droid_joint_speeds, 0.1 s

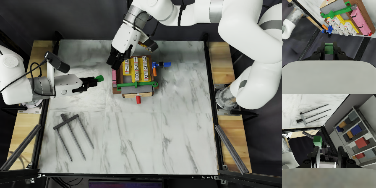R joints -24 10 -75 64 70 103, 42 51 326, -71 48 -51, -70 -56 45, 35. L joints -16 -47 -17 68 38 -124, -15 137 281, 39 -77 -51, 61 63 -48, 16. Camera -317 -66 991, 33 1 -94, 1 -100 0

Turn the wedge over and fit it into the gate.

[0.11, 0.03, 0.00, 0.03, -0.13, 0.08, 0.59, -0.13, 0.09, -0.10, 0.44, 0.14, -0.23, 1.00]
